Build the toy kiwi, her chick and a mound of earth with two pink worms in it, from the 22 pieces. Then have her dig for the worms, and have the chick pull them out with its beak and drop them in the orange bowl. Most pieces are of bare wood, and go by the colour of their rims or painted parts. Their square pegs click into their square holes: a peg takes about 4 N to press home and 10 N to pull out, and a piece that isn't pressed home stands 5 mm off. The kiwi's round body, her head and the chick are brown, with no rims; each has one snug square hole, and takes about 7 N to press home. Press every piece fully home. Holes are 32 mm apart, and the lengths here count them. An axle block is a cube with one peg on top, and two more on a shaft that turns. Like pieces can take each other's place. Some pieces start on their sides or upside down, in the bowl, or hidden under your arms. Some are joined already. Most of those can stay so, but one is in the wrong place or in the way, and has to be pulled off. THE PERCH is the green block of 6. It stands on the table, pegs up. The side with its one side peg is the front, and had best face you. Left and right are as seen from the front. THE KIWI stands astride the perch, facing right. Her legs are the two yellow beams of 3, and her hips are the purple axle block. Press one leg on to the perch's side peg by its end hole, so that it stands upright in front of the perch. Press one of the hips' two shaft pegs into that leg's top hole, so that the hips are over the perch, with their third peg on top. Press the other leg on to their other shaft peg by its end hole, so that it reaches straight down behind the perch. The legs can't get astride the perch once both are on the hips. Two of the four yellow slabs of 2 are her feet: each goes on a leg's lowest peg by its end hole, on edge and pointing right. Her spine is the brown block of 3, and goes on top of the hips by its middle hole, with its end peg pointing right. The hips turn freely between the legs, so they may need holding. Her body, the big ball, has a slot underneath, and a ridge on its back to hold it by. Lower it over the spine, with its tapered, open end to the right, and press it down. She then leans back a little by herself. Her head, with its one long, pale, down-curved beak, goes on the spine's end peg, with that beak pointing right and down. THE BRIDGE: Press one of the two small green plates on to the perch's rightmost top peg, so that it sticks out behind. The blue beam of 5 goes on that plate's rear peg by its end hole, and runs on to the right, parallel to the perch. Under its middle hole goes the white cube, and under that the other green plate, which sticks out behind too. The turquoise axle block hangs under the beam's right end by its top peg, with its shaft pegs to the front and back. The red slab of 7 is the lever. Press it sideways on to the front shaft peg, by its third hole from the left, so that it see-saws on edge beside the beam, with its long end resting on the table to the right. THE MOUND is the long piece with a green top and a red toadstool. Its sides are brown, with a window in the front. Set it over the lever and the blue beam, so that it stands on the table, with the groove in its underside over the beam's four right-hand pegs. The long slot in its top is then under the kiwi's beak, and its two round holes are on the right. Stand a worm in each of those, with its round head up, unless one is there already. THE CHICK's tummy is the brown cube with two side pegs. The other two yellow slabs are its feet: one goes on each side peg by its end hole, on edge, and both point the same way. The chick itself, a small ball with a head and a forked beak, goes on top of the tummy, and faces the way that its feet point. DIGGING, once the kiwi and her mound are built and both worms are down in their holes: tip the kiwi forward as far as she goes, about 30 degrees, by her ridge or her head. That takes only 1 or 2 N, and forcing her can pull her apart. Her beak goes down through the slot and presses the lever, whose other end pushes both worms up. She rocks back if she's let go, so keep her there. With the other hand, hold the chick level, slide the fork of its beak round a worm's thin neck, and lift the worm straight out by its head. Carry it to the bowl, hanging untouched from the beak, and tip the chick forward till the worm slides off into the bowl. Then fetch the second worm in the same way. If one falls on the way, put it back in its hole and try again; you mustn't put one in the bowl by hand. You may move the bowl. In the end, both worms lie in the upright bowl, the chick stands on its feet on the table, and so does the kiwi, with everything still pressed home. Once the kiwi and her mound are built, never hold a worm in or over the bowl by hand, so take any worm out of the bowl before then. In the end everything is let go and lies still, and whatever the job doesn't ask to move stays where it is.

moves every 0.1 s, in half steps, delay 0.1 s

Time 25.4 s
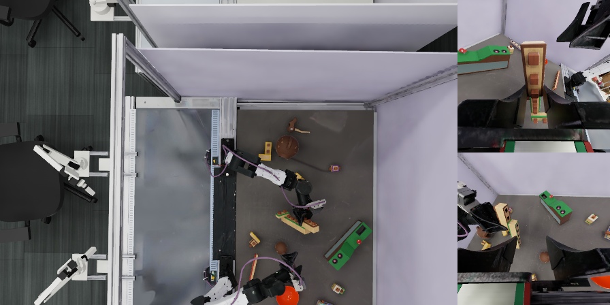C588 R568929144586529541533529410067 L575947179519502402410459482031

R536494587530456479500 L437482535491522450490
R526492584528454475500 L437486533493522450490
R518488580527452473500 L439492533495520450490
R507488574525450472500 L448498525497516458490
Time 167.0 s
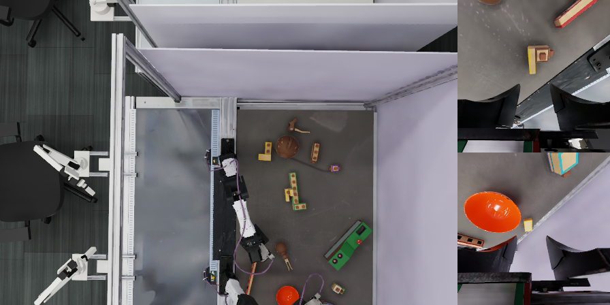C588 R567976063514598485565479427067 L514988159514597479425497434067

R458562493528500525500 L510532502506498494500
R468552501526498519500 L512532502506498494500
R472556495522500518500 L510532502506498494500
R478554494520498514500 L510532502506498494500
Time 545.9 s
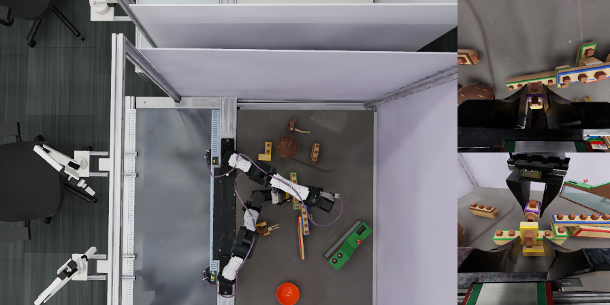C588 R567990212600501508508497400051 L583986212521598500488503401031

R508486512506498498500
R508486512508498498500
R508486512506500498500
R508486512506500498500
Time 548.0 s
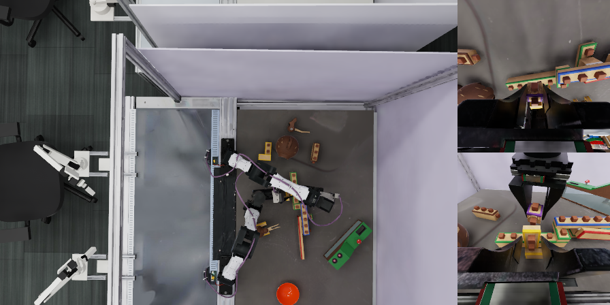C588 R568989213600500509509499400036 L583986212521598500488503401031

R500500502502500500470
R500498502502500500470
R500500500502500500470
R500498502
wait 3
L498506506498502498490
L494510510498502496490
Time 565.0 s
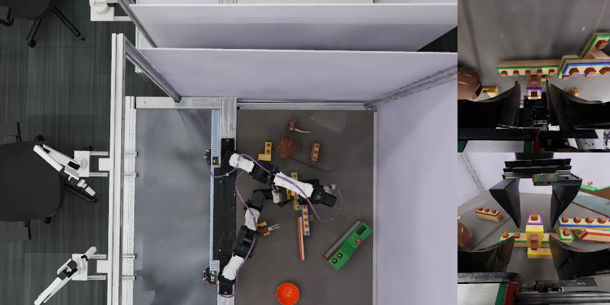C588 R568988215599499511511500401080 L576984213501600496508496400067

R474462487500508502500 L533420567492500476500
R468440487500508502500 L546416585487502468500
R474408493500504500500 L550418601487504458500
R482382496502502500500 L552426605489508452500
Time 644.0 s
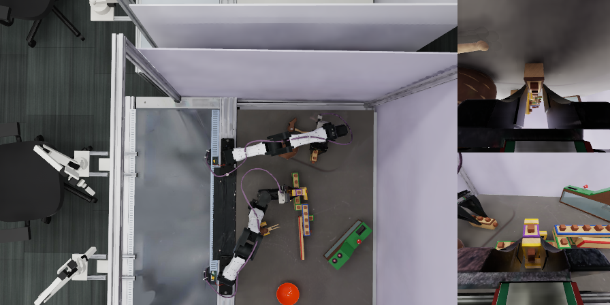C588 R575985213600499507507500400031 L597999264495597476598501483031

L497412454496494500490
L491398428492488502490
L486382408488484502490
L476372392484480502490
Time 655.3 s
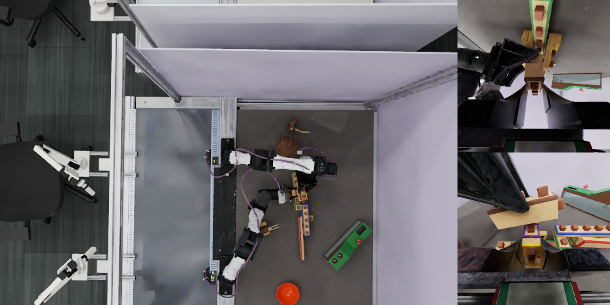C588 R575985213600499507507500400031 L576970217481586453597522502031

L502514500
L506512500
L508508498
L510506498
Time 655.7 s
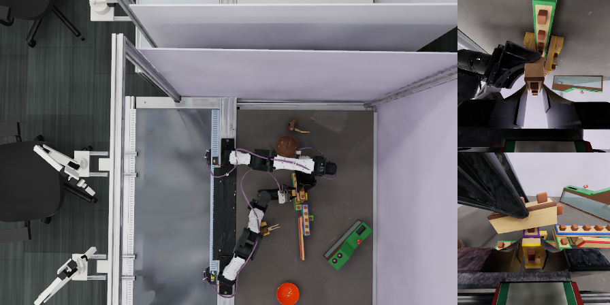C588 R575985213600499507507500400031 L575971217480586454597524503031

L508504498
L508504498
L508504500
L508504500
L508504500
L508504498
L508504498
L506504500
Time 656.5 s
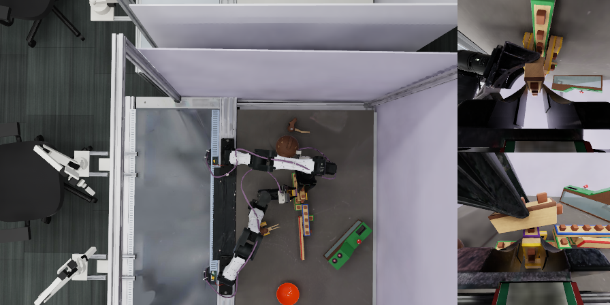C588 R575985213600499507507500400031 L575972217481586453597523503031

L506504500
L504504500
L504502500
L504502500
L506502500
L506502500
L506502500
L504502498
L504502498
L504502500
L504502500
L504502500
L504502500
L504502500
L504502500
L502504498
L500506498
L500506498
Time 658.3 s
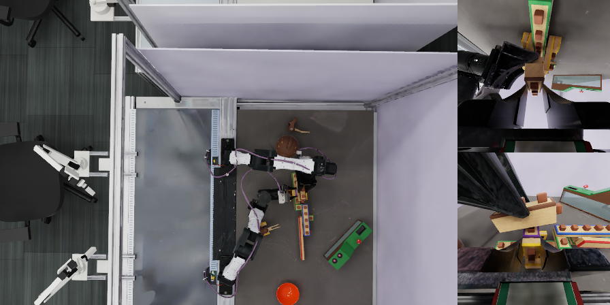C588 R575985213600499507507500400031 L576972217481586453597522502031

L498504498
L500500496
L498500494
L496500492
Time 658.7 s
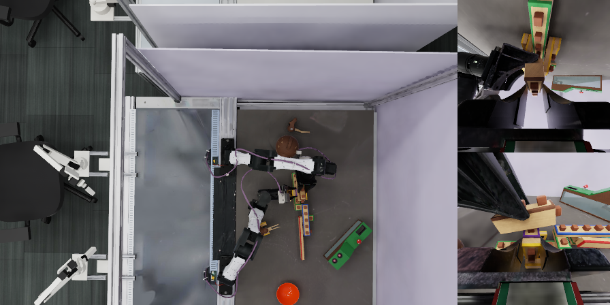C588 R575985213600499507507500400031 L576973217481586453597522502031

L496500490
L496500488
L496500488
L496502488
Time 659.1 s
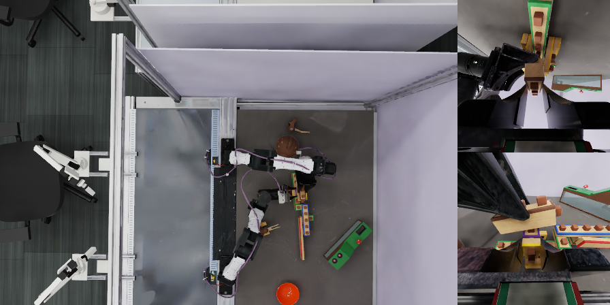C588 R575985213600499507507500400031 L576973217482586453598522502031

L494500486
L494502484
L492502482
L494502482
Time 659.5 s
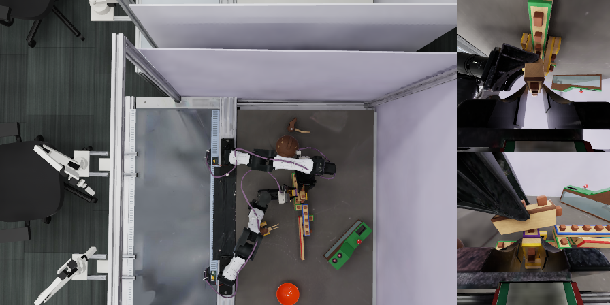C588 R575985213600499507507500400031 L576973217483586453598521503031

L494502484
L494502486
L496502488
L496502488
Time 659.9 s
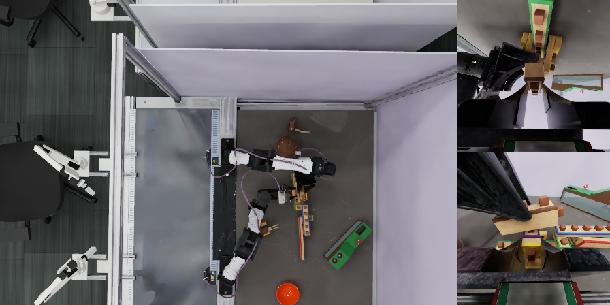C588 R575985213600499507507500400031 L575973216483586453598521503031

L496502488
L496502488
L496502488
L496502488
L496502492
L498502496
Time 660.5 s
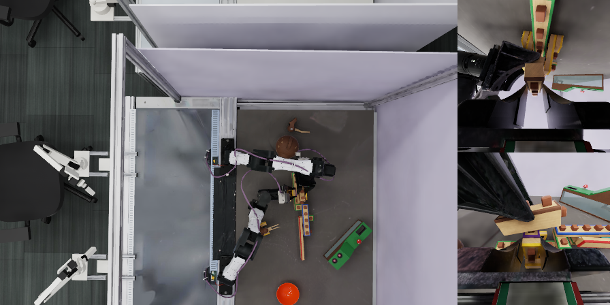C588 R575985213600499506506500400031 L575973215482586453598521503031

L498502498
L496502498
L496502498
L498502498
L496502498
L496502498
L496500498
L496500498
L496500498
L496500498
hold
L498500498
hold
L496500498
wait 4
R500498504 L492504496502502504490
R500498506502498500490 L488506492502504506490
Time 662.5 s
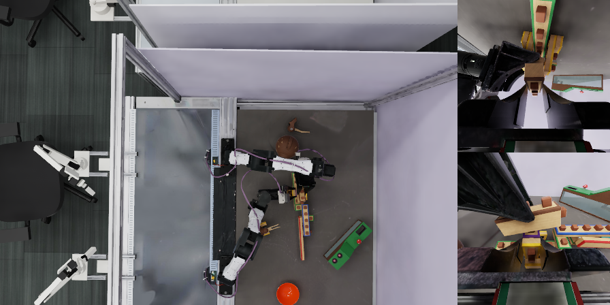C588 R575985213600499506506500400031 L575973215483587453598521503031

R500498506 L486508492504504506490
R502496508 L484510492506504506490
R502496508502496500490 L480510490510504504490
R502496508 L478510490510504502490
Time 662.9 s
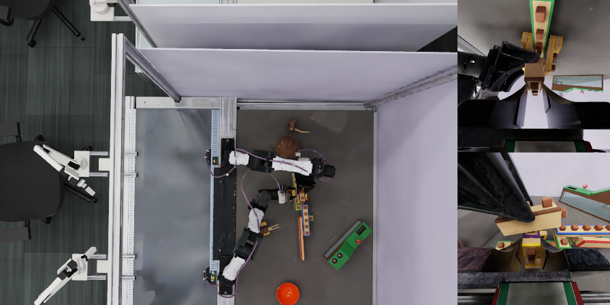C588 R575985213600499506506499400031 L575973215484588455598520503031

R502496508 L478510490512504500490
R500496510 L478510488512504498490
R500496508 L478510490514504498490
R500496508 L478512490516502498490
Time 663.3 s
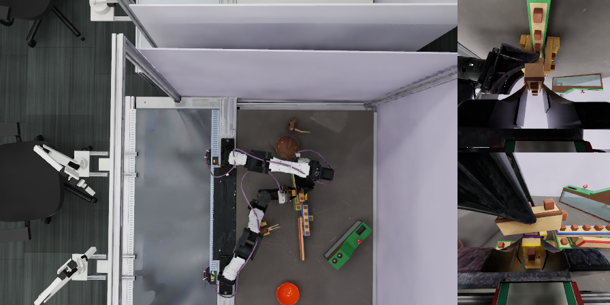C588 R575985213600499506506499400031 L575973214488591461599514504031

R500496508 L480512492516502498490
R500496506 L482514494516502498490
R500496506502498500490 L484514498514502498490
R500498504 L486514500514502498490
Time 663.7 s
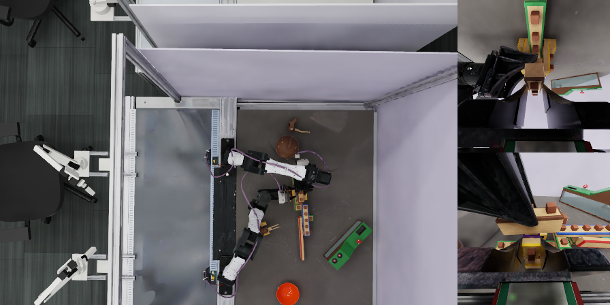C588 R575985213600499506506499400031 L574973214495595468600507505031

L486514502514502498490
R500498502 L488514504514502498490
R500498502502500500490 L490516506514500500490
R500498500 L492516508514500500490
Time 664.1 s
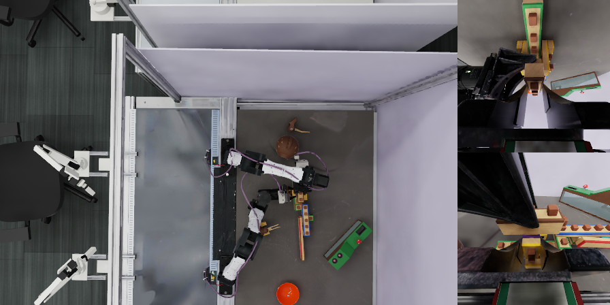C588 R575985213600499506506499400031 L574974214499596473600502505031

L490526510514504504490
L488534514514508508490
L486542518514510512490
L484548522514510514490
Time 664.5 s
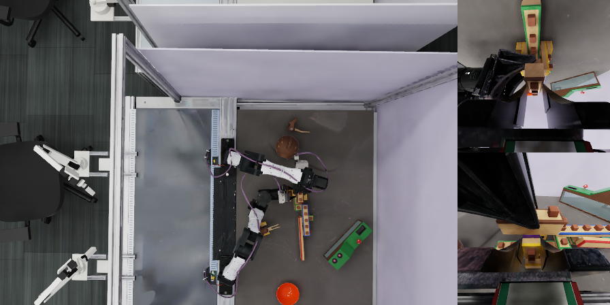C588 R575985213600500506506499400031 L574974214501597476600500505031

L484550522514504514490
L482550520514496516490
L480548520514490516490
L480548520514484516490
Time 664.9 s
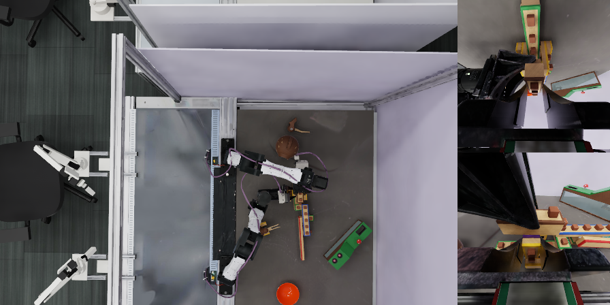C588 R575986213600500506506499400031 L574974214502597476600499504031

L480544520514488516490
L480538520514494516490
L482538520514502516490
L484538518514510516490
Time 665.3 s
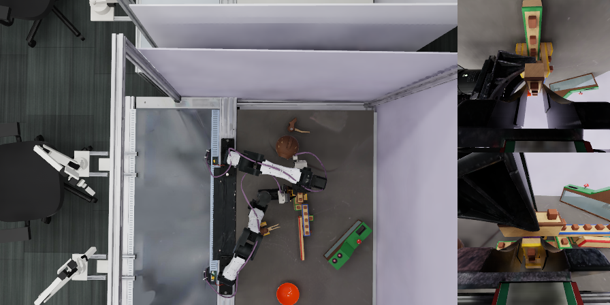C588 R575985213600500507507500400031 L574975214503597476600499507031

L486528514510508514490
L490522510506506512490
L492516506504504510490
L492514506504504508490
L494510504504504506490
L496504502502504506490
L498500500500504504490
L500494496498504502490
L500494496
L500494496
L500496496
L500496496
L500496496
L500496496
L500496496
L500496496
L500496496
hold
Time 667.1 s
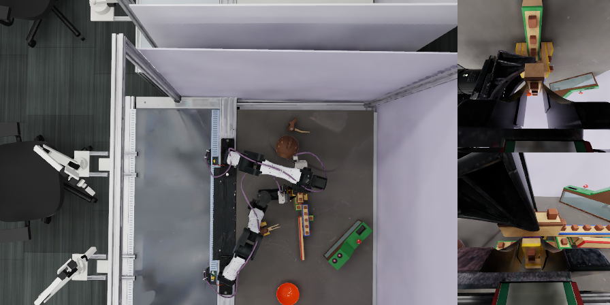C588 R575985213600499506506501400031 L574974214503597476600499507031

R500506500
R498506500 L500504498
R500508500 L500504498
R500508500 L500504498
R498508500 L500504498
R500508500 L500504498
R500508500 L500504498
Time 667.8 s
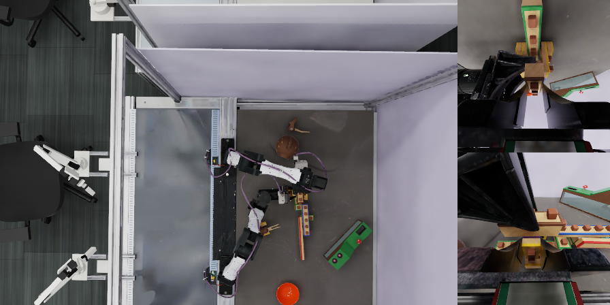C588 R575984213600498506506501400031 L574974214503597476600498506031

R500508500 L500504498
R500508500 L500504498
R500508500 L500504498
R498508500 L500504498
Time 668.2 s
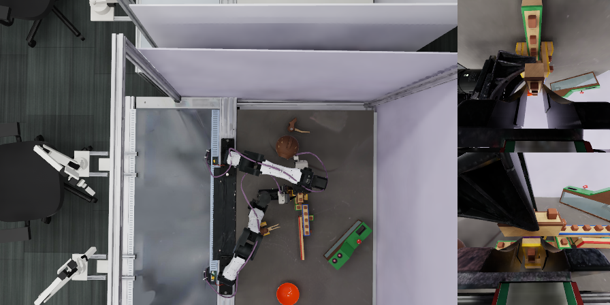C588 R575984213600498506506501400031 L574974214502597477600499505031

R498508500
R500506500
R500506500
R500504500
R500504500
R500506496498502502490 L506502504500500498490
R500508494496504502490 L510500508502498496490
R500510490496506502490 L514500512504496494490
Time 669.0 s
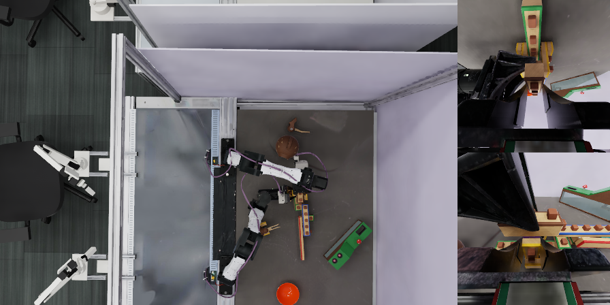C588 R575985213600499506506500400031 L574974213502597476600499505031

R500510488496506502490 L520500516506496492490
R500512484494508504490 L524500520506494490490
R500514484494508504490 L526500521508494490490
R500514484494508504490 L526500519508494490490
R500514484494508504490 L524500518508494490490
R500514484494508504490 L524500518508494490490
R500512484494508502490 L524500520508494490490
R500512484494508502490 L522500520508494490490
R500512484494508502490 L522498520508494490490
R500512484494508502490 L522498520508494490490
R500512484494508502490 L522498520508494490490
R500512484494508502490 L522498520508494490490
R500512484494508502490 L522498520508494490490
R500512484496508502490 L522498520508494490490
R500510486496508502490 L522498518508494490490
R500510486496506502490 L520498518508494490490
R500510486496508502490 L520498516508494490490
R500512486496508502490 L520498516508494490490
R500512486496508502490 L520498516508494490490
R500510486496508502490 L520498516508496490490
R500510486496506502490 L520498516508496490490
R500510486496508502490 L520498516506496490490
R500512486496508502490 L520498516506496490490
R500512486496508502490 L520498516508496490490
R500512486496508502490 L520498516506496492490
R500510486496506502490 L520498516506494492490
R500510486496508502490 L520498516508494490490
R500510486496506502490 L520498516506494490490
R500504492498504502520 L510500508504498496490
R498498500500500500520 L500500500500500500490
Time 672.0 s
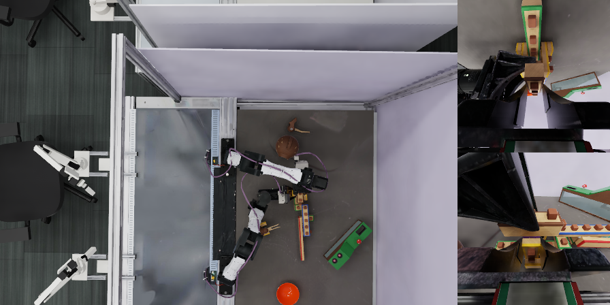C588 R575985213600499506506500400031 L574975213501597476600500504031

R498498500500500500519
R498498508
R498498512498492500500
R498498512500492500500
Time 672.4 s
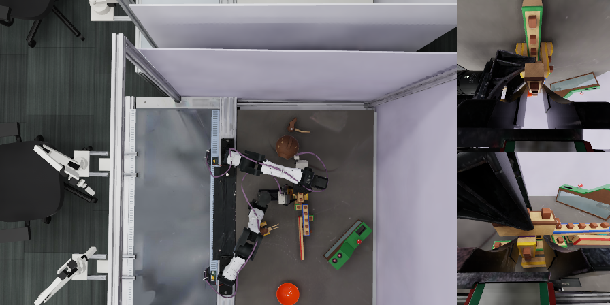C588 R575985211600499502502500400049 L575975214502597477600499505031

R498498512500492500500
R498498512500492500500
R488498512498492500500
R478498510498492500500
R460494511498490500500
R446490507496490500500
R432472507490482502500
R428456509486476502500
R436436507478468504500
R446428505472460505500
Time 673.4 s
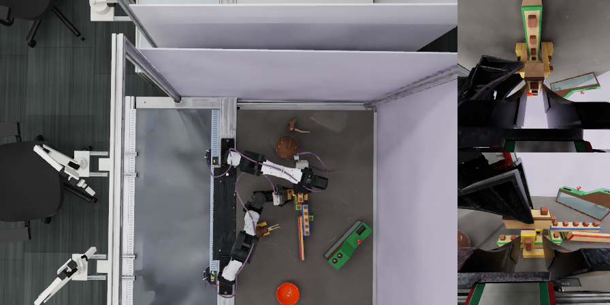C588 R567980210600500506506498400049 L574975214502597476600499505031

R446438501464452507500
R442452499458446509500
R432474495452442513500
R424490491450440513500
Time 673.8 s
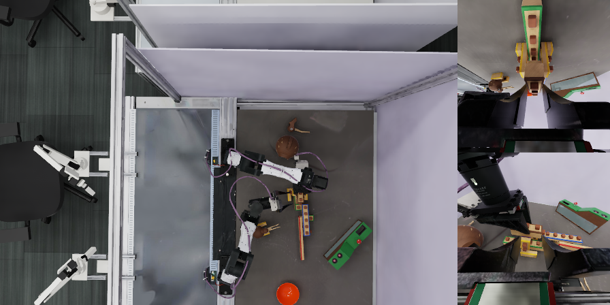C588 R561962206597502522522489403049 L574975214502597476600499505031

R416506484448440515500
R412518478450438515500
R422530476448440517500
R431540471448440519500
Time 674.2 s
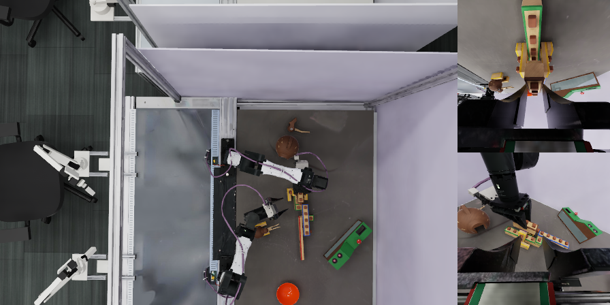C588 R553955201591510540541477412049 L574975214502597476600499505031

R462546477448442519500
R486556476446444521500
R510560480450452521500
R512558490456458519500
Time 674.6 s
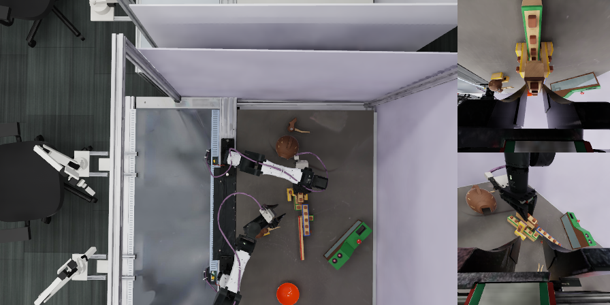C588 R550953195581523555559466427049 L574975214502597476600499505031

R504538506468462517500
R500518514480466512500
R500510516486472510500
R498510516490476508500
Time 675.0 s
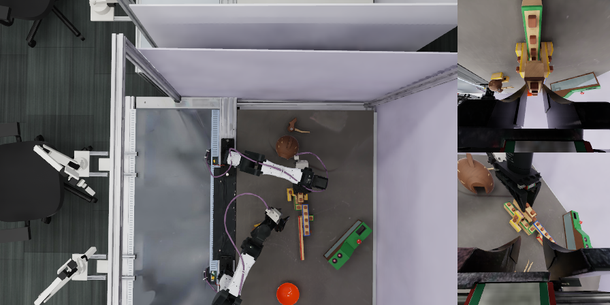C588 R555957192572537559570460441049 L574975214502597476600499505031

R498510516492478508500
R500508514492480508500
R502506512494480508500
R502506512494482508500
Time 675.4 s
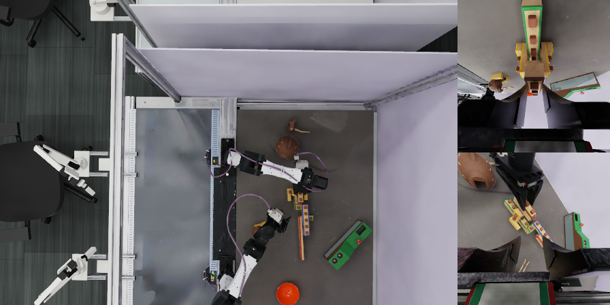C588 R556957191568541560573459445049 L574975214502597476600499505031

R498510516496484506500
R492510518498486506500
R490510520498486504500
R492510520500488504500
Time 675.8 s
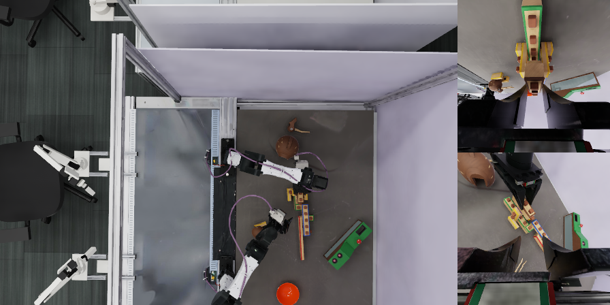C588 R557957190567543561574459447049 L574975214502597476600499505031

R492508520500488504500
R494506520500490504500
R494506520500490504500
R494506520500490504500
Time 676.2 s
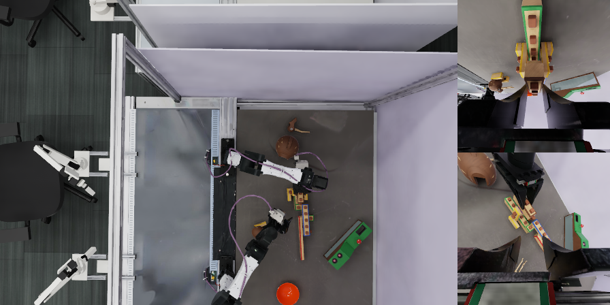C588 R557957190566543561575459448049 L574975214502597476600499505031

R494506520502490502500
R494508520502490504500
R494508520502490504500
R494508520502490504500
R494508518500490502500
R494508518500490502500
R496508518500492502500
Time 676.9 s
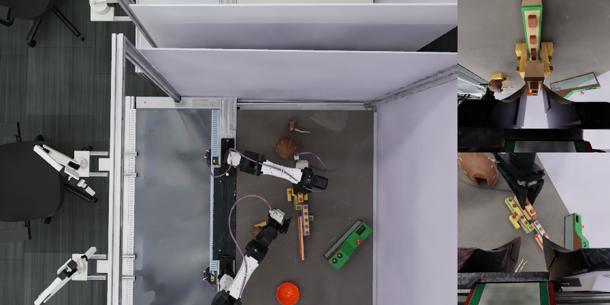C588 R557957190566543562575459449049 L574975214502597476600499505031

R498508516500494502500
R498508516500494502500
R498508516500494502500
R498508516500494502500
R498508516500494502500
R498508516500494502500
R498508514500494502500
R498506512
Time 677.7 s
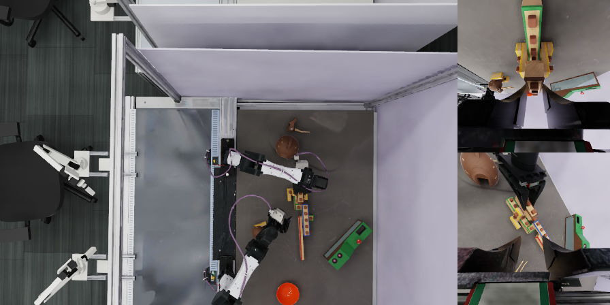C588 R556957191564544563576460450049 L574975214502597476600499505031

R498502508
R498498506
R508496498500496502500
R516494492498492504500
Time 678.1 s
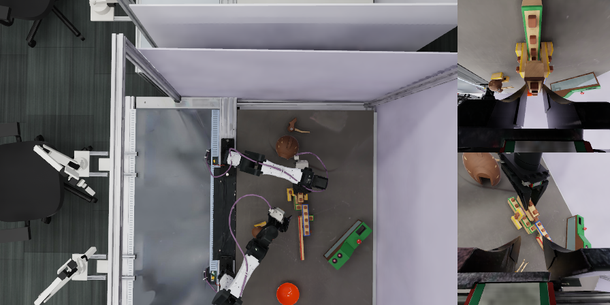C588 R556958192563544564577460451049 L574975214502597476600499505031

R531486471492484510500
R541486455488478514500
R539484441486470520500
R527488435486464524500
